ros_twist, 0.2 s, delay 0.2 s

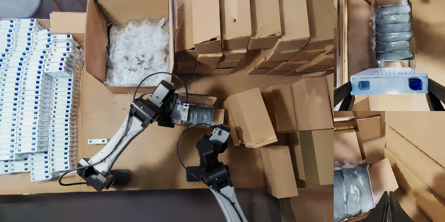R 206 -269 154, 75 -39 -54, -42 -90 8, 3. L 282 -89 206, 3 -51 -86, -98 16 -13, 85. Camera 170 -47 1101, 12 -1 -99, -4 -100 0

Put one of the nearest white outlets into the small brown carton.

right_twist: {linear: {x: 0.000, y: 0.000, z: 0.000}, angular: {x: 0.00, y: 0.00, z: 0.00}}
right_gripper: {position: 0.003}
left_twist: {linear: {x: -0.012, y: -0.005, z: -0.023}, angular: {x: 0.00, y: 0.00, z: 0.00}}
left_gripper: {position: 0.070}
